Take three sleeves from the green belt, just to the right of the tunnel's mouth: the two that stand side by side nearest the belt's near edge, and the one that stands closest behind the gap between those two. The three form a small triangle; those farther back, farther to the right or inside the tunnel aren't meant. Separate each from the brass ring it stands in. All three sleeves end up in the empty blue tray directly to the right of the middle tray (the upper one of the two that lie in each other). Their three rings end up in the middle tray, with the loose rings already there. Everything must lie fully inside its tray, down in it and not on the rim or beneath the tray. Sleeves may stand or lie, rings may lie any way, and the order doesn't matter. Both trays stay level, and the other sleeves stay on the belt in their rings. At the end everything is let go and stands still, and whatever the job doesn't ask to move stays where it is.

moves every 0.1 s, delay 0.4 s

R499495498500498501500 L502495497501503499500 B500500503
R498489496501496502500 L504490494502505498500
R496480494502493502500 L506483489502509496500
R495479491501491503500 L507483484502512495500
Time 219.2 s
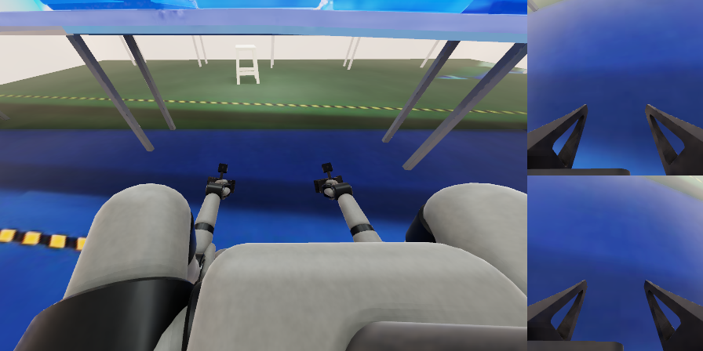C547 R585655385513565575597476504089e577603267 L444657383485567573598521500089e456603267

R494476487500489504491 L506478480503515495500
R495470486501487504491 L507474477503516495500
R495466486502486504490 L510469477504518494500
R494466484501486504495 L512468476504519493500
R492467484501485504492 L512468476504519493500
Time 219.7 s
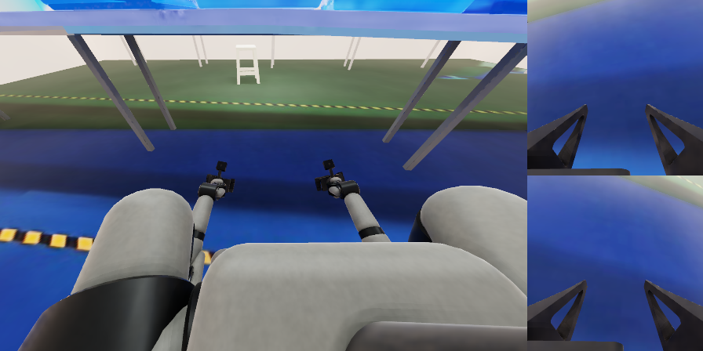C547 R582647384501564577597480515087e583603263 L447648380501564577598515486089e450603260

R491466484502485505495 L514466477506520493500
R492466484502485505492 L514465477506520493500
R491466484501485505494 L514467477505520493500
R490464485502485504492 L516466477506520493500
R489463486502485504495 L515465477506520493500
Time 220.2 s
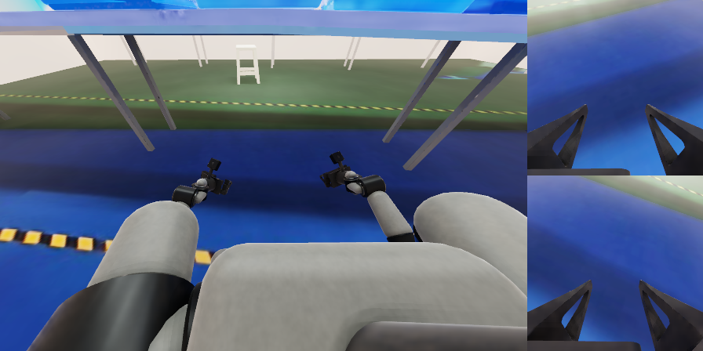C547 R578627376474561575591489541070e596598255 L453630368537556575588504453089e436598245

R488465485502484505492 L516465476506520493500
R489464485502484505494 L515465477506520493500
R490465486502485504492 L515466477506520492500
R489466486503485504495 L514467478505519493500
R490470488503487504494 L511472481505516494500
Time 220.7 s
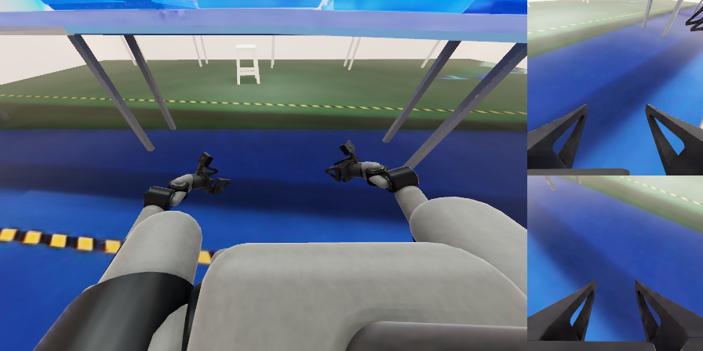C547 R574611369452557567579496561059e604592251 L458615358564544562570499429089e430594238

R491474489502489504500 L509475485505513495500
R492480492501492503500 L506481489504510496500
R495483494502494501500e508490500 L503484492503508497500
R496489497502496500500e507492500 L501490496503504499500e495495500
R499495499 L500496499e496496499
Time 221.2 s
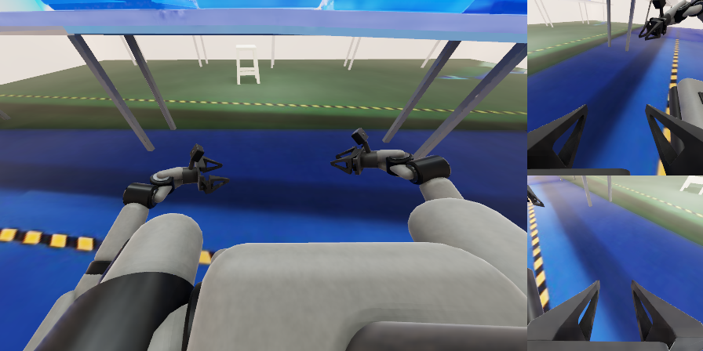C547 R570595362432550554562501578048e609588250 L465599347586531541544497410089e428591237

hold
hold
hold
hold
hold
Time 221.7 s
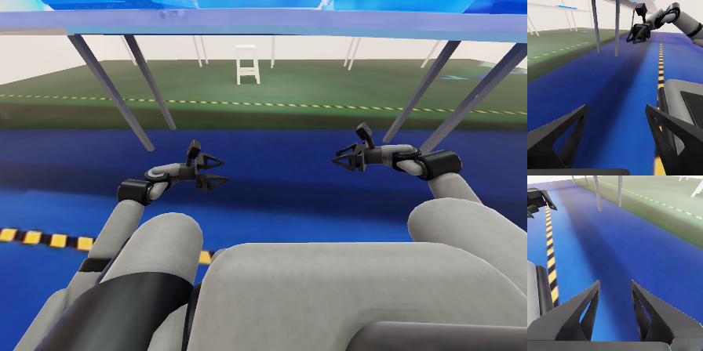C547 R568590360427548549557501582047e611585250 L467594344591527533534498406089e426590237

hold
R500492500e500493500 L499492500e500493500
R500485500e500486500 L499486500e500486500
R500483500e499481500 L501483500e501481501
R500480500e498477499 L502479500e502477501
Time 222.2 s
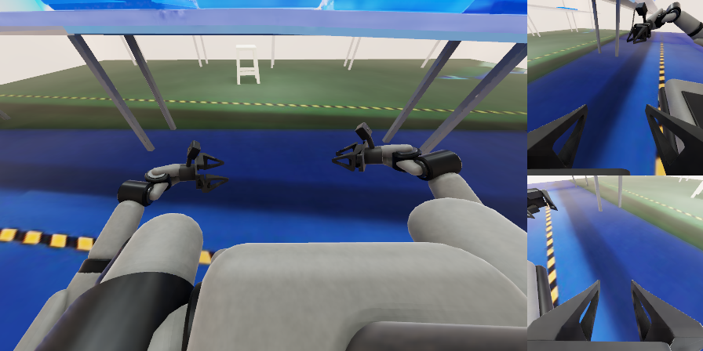C547 R568590360427547549556501583047e611584250 L467594344590526534535500406089e426589237

R500478500e498476500 L502478499e502476501
R500480501e497478499 L502480500e503477500
R501479501e497476499 L502478500e503475500
R501478500e498476499 L502477499e503476500
R499478499e499477500 L501477499e502478500
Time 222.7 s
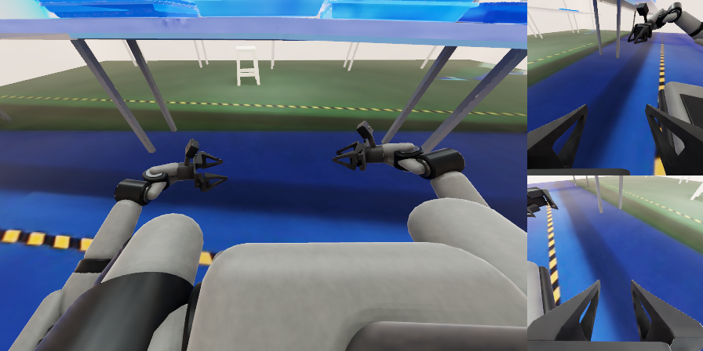C547 R569589356427547550557500582047e611585246 L467593342591526533534500406089e425589235

R500481500e498478500 L502479499e503478500
R500479501e497477500 L502478499e503476500
R500478500e498477500 L502477499e502476501
R500481500e497478499 L502480499e503477500
R500479500e497476499 L502478499e503475500
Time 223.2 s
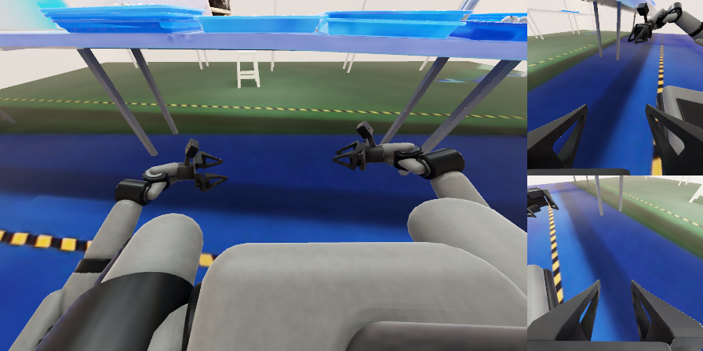C547 R566587359428547550557500582047e608583248 L464591344590526533535500406089e422587237

R501478500e498476499 L502477499e502476501
R499479500e499477500 L502478499e502477501
R500481500e498478499 L503480499e502478501
R501479500e498476499 L502478500e503476501
R500478500e498476500 L502477499e502476501
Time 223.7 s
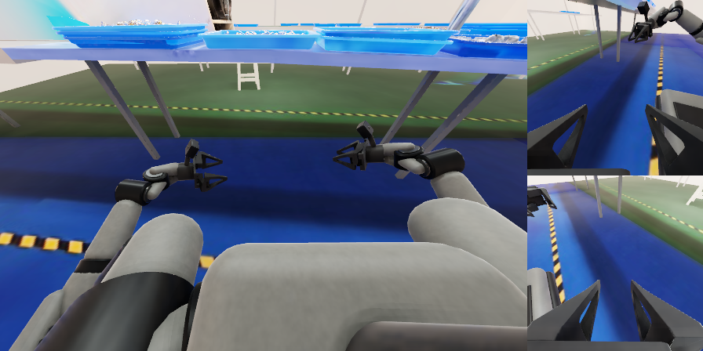C546 R565588360428547551558499582047e606583249 L462591346591527533534500406089e420588239

R500481500e497478499 L502480499e503478500
R501480500e497476499 L502478499e503475500
R501478500e498476500 L502477499e502476501
R499479500e499477500 L502478499e502477501
R499481500e498478500 L502480499e503478501
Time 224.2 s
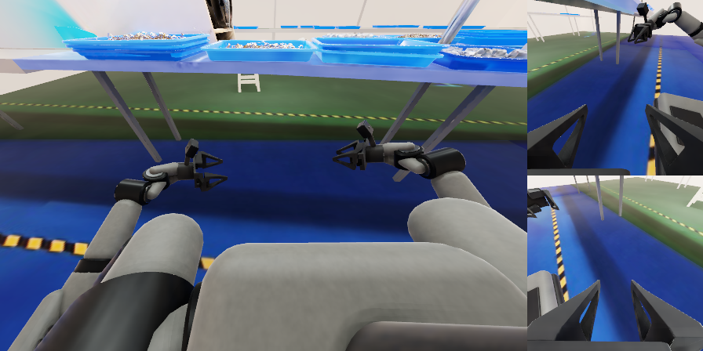C546 R566585362428547550557500582047e607581251 L463589348591526533534500406089e421586241

R501479500e497476499 L502478500e503476501
R501479500e498476500 L502477499e502476501
R500481501e497478500 L502480499e503477500
R501479501e497476499 L501478499e503475500
R500478500e498476500 L502477499e502476501
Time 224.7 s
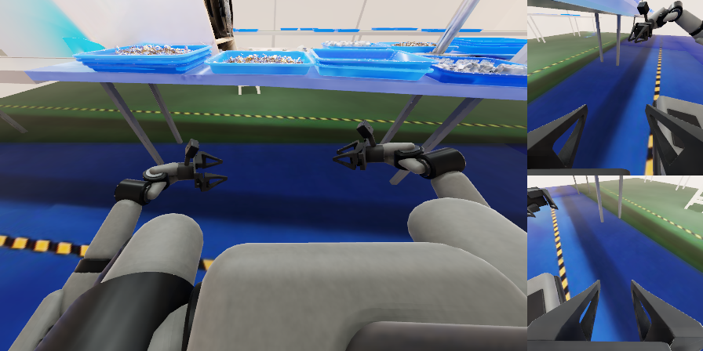C546 R569583357428547551557500582047e610579246 L467587343591526533534500406089e424583236

R499479499e499477500 L502478499e502477501
R500482500e498478499 L502480499e503478501
R501479501e497476499 L502478499e503476501
R501477501e498476500 L502477499e502476501
R500481500e497478499 L502480499e503477500
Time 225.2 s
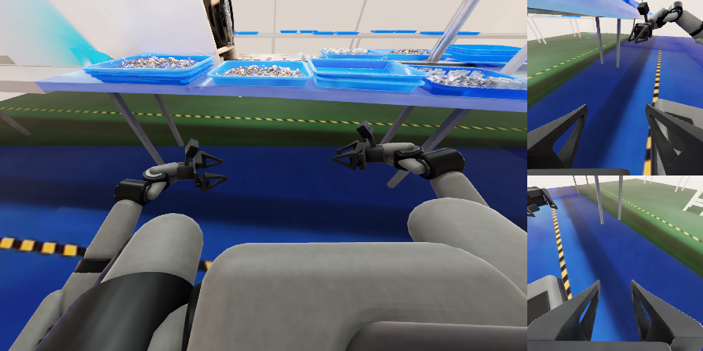C546 R566588361427547549556500583047e609583251 L464591346590526534536500407089e423588238

R501480500e497476499 L502479500e503475501
R501478500e498476499 L503478499e503476501
R500478500e499477500 L502478499e502477500
R500481500e498478500 L502479499e503478500
R501480501e497476499 L501478500e503476501
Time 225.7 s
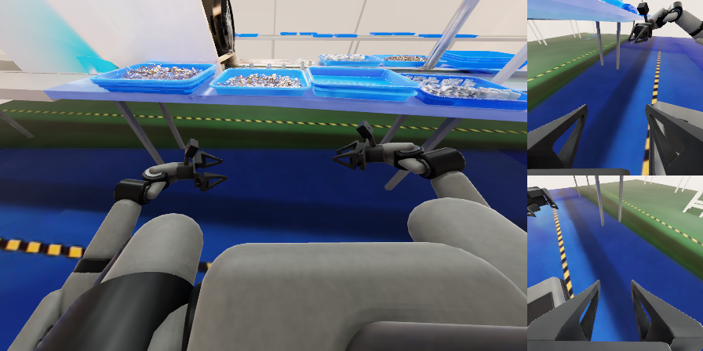C546 R563588365428547550557500582047e605584254 L460592350590527534535500406089e419589243

R501478501e498476500 L502477499e502476501
R500481500e497478499 L502479499e503477500
R501480500e497476499 L502478499e503475500
R501478501e498476499 L501477499e502475500
R500479500e499477500 L502478499e502477501
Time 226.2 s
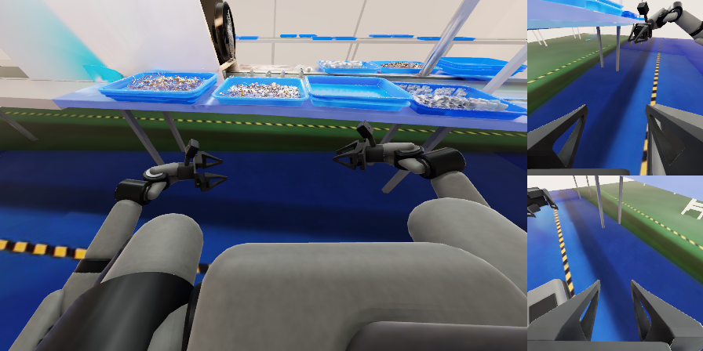C546 R567589358427547550557500582047e609585248 L465593344591526533535500406089e423589237

R500481500e498478499 L502480499e503478501
R501480500e497476499 L502478499e503476500
R501478501e498476500 L502477499e502476501
R500480501e497478500 L502480499e503477501
R501479501e497476499 L502479499e504476500
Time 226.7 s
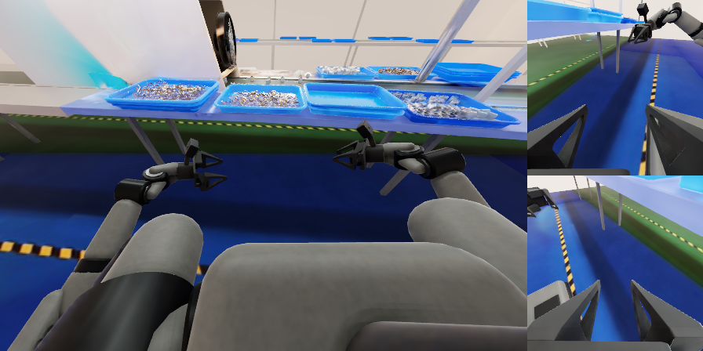C546 R564585361428547550557500582047e606581250 L462589347590527533534500406089e419586240

R501479500e498476499 L503477499e503476501
R499479499e499477500 L502478499e502477501
R500481500e498478499 L502480499e502478501
R501479501e497476499 L502478499e503476501
R501478501e498476500 L502477499e502476501
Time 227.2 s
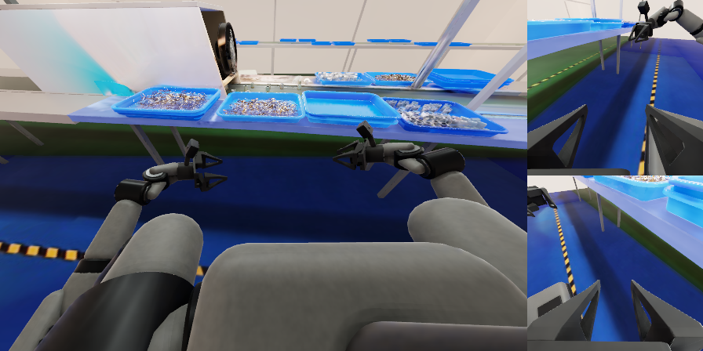C546 R573587361428547551558499582047e614583250 L471591348591527533534500406089e428588241

R500481500e497478499 L502480499e503477500
R501480500e497476499 L502479499e503475500
R501478500e498476499 L502478499e502475501
R500485500e499483500 L502484499e502483501
R500494500e498491500 L502493499e503491501
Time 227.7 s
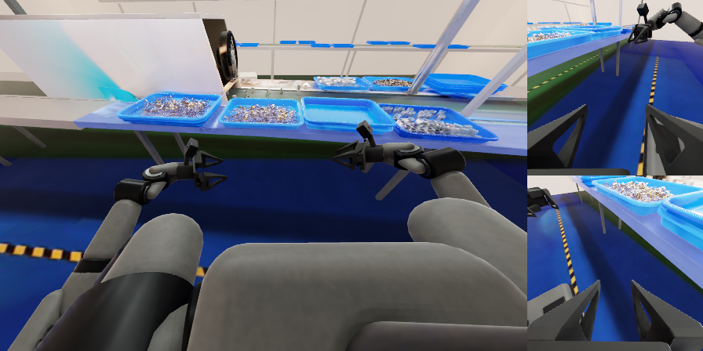C547 R567586360427547549556500583047e611583250 L465590345590526534536500407089e424587237

R502499501e496495499 L502498500e504495500
R502500501e496496499 L502498499e504495500
Re496496499 L502499499e504495500
Re496496499 L502499499e504495500
Re496496499 L502498500e504495500
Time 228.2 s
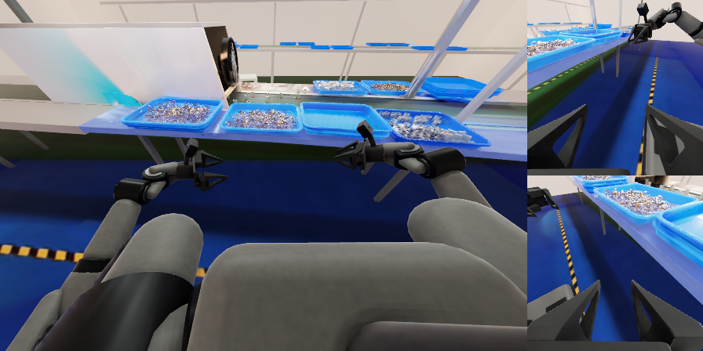C546 R562590362427547549556500583047e605585252 L460593347591526534535500406089e418590240

Re496496499 L502499500e504495500
Re496496499 L501499500e504495500
Re496496499 Le504495500
Re496496499 Le504495500
R500492500e500492500 L500493500e500492501
R500485500e500485500 L500486500e500485500
R500479501e499479500 L499481500e501479500
R499476500e498476500 L499478500e502476500
R499475500e498476500 L499477500e502476500
R499479500e498478500 L500480500e503477500
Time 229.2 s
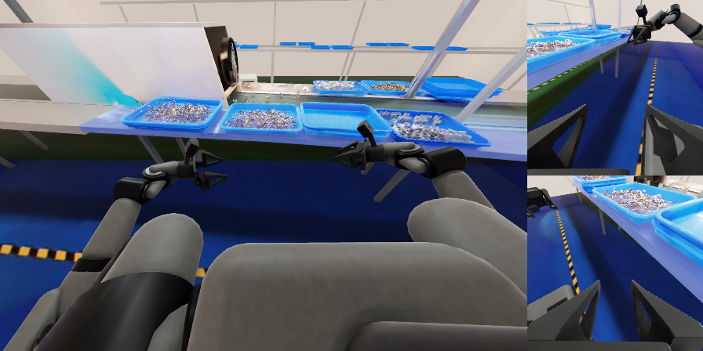C546 R562588362427547550557501582047e605583252 L461591347591526533534500406089e417588240

R499478500e497476499 L499479500e504476500
R498476499e498476499 L499478500e503476500
R497476498e499477500 L499478500e502477500
R498479499e498478499 L499481499e502478500
R499478500e498476499 L499479500e503476500
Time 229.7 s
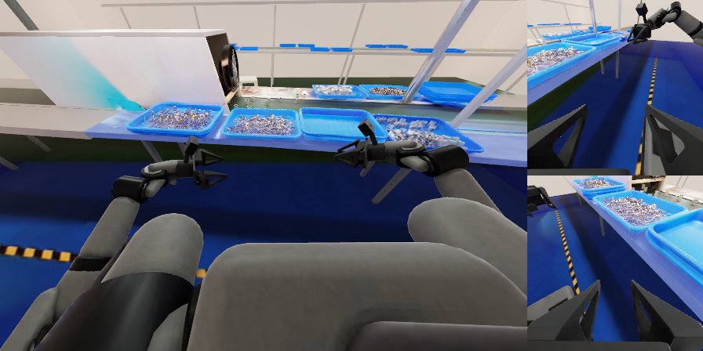C546 R568586359429548552559500581047e609582249 L465589345591527532533501406089e420586239

R498476499e499476500 L499478500e502476500
R498479499e498478499 L499480500e503478500
R499477500e497476499 L499479500e503476499
R499476500e498476499 L499478500e502476499
R499479499e497477499 L499481500e503477499
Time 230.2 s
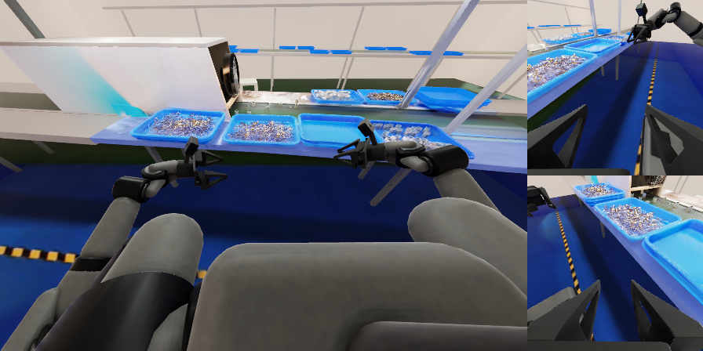C546 R567585360428548550557501582047e610580250 L465587345591526533534500406089e421585238

R499477499e497476499 L499479500e504475499
R499477499e498476499 L499478500e503476499
R498476499e499477500 L499478500e502477500
R498479499e498478500 L499481500e503478499
R498478500e498476499 L498480500e503477499
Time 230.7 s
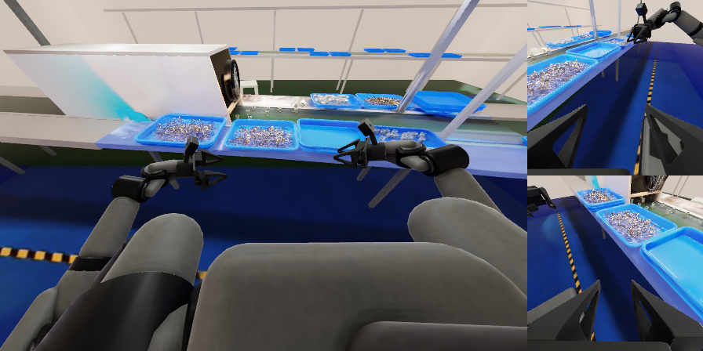C546 R563580363428548551558500582047e606577252 L461583347590527534535501406089e418581240

R498483499e498483500 L499485500e502484499
R498493499e498492499 L499494499e503492499
R499498500e496496499 Le504495499
R499498500e496496499 Le504496499
R499498499e496496499 Le504496499
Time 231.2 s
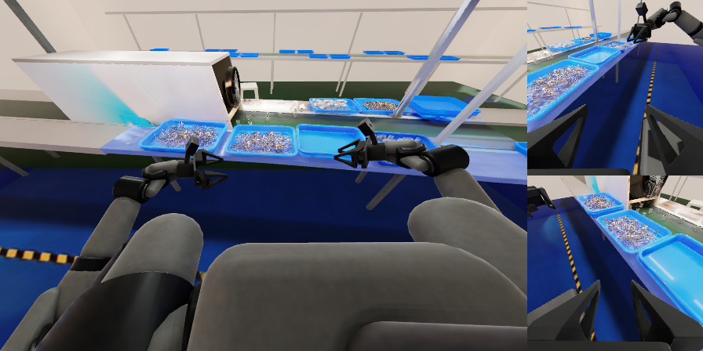C546 R566586359428548550557500582047e610583250 L464589344590526534535500406089e421588237

R499498499 Le504496499
Le504496499
Le504496500
Le504496500
B505502500
B509504500
B514505500
B517507501
B518508501
B518508501
B518508501
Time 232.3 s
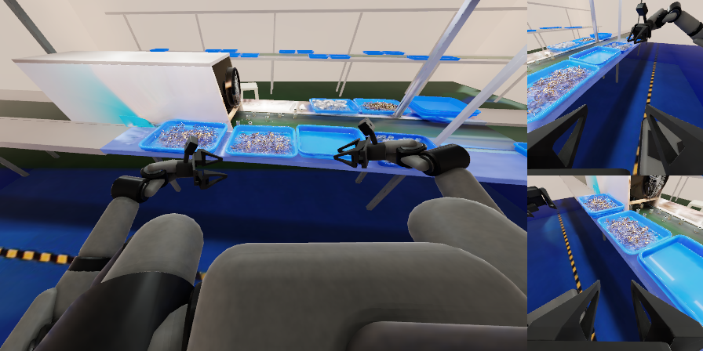C546 R566586360428548550557500582047e609583251 L464589345590526534535500406089e421587238

B518508501
B518508500
B518508500
B518508501
B518508501
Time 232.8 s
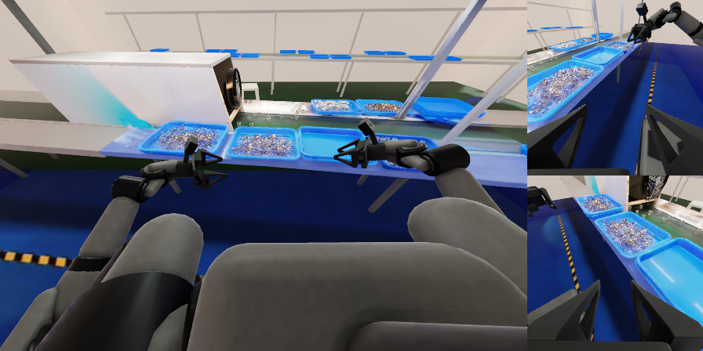C547 R569587360428548550557500582047e613583250 L467590345590526533535500406089e424588238

B518508501
B518508501
B518508501
B518508501
B518508501
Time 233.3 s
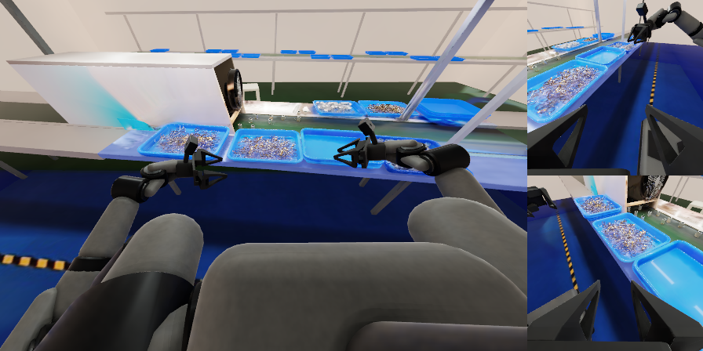C547 R568588359427548550557500582047e612584249 L466591343590526534535500406089e423589236

B518508501
B518508501
B518508501
B518508501
B518508501
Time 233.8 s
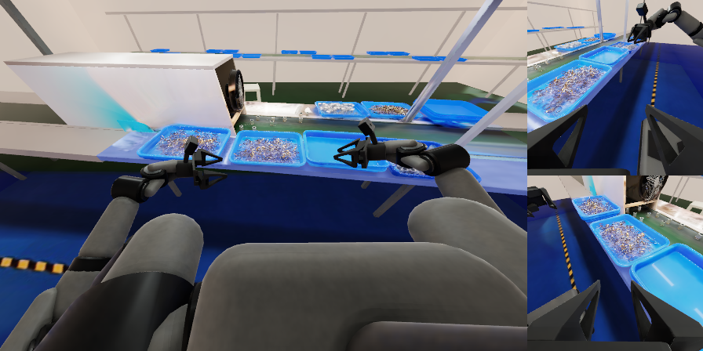C546 R566588361428548550557500582047e609584251 L464591346591526533534500406089e420589240

B518508500
B518508501
B518508501
B518508501
B518508501
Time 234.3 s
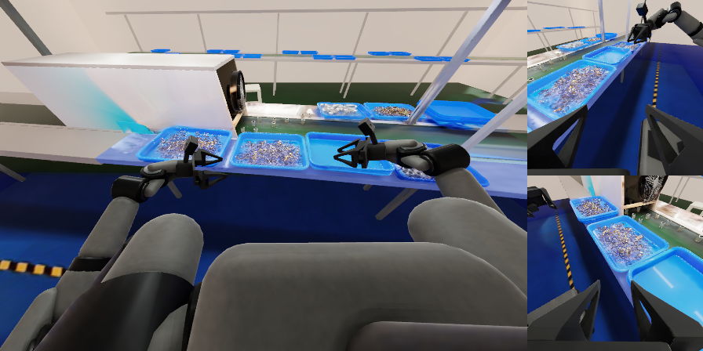C547 R568588359427548550557500582047e612584249 L467591343590526534535500406089e424589236

B518508501
B518508501
B518508501
B519508501
B519508501
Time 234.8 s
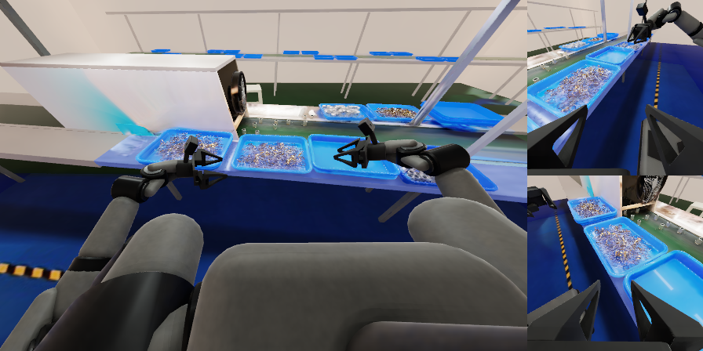C547 R568585359429548551559500581047e609582248 L466588346591526532533500406089e420586240

B519508500
B518508500
B518508501
B518508501
B518508501
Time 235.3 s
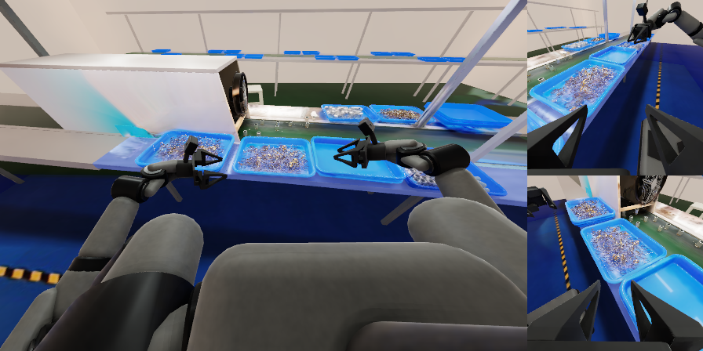C546 R566584360428548550557500582047e609580250 L464587346591526533534500406089e421585239

B518508501
B518508501
B518508501
B518508501
B518508501
